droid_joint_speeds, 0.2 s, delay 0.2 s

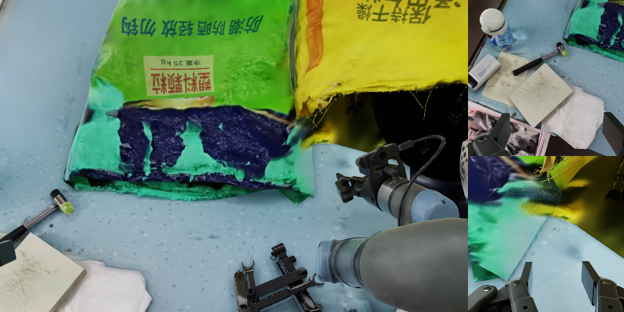R joints -107 -114 -134 22 108 -21, 527 -423 91, 72 10 -68, 16 -99 3, 50. L joints -46 -53 -111 -84 69 41, 378 267 435, 50 0 -86, -2 -100 -1, 87. Camera -9 -7 1196, 50 -14 -85, -27 -96 0

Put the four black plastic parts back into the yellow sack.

[-0.10, 0.57, 0.01, -1.68, 0.41, -1.63, 0.43, 0.00, 0.00, 0.00, 0.00, 0.00, 0.00, 0.00]
